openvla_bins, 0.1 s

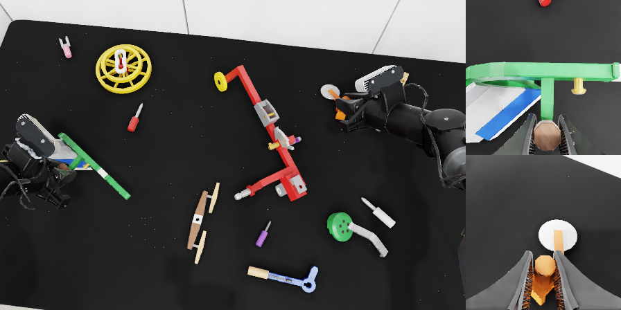R 221 -106 852, -51 -34 79, 83 -45 34, 14. L -300 30 779, 33 -4 94, 75 62 -23, 16. Camera 800, 0 -36 -93

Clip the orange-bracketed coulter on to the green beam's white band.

128 127 128 128 128 127 0 128 126 123 129 128 128 0
